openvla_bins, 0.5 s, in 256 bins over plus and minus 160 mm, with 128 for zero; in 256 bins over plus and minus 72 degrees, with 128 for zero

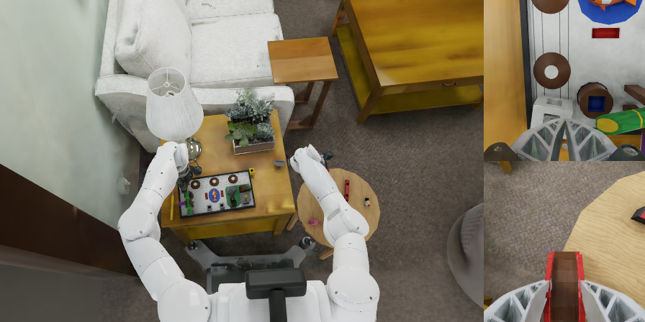R 363 38 1484, 44 14 89, 45 82 -35, 30. L -246 97 1419, 0 40 92, 15 91 -40, 0. Camera 1433, -1 -40 -92

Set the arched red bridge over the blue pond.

128 123 116 128 128 128 45 128 128 128 128 128 128 0
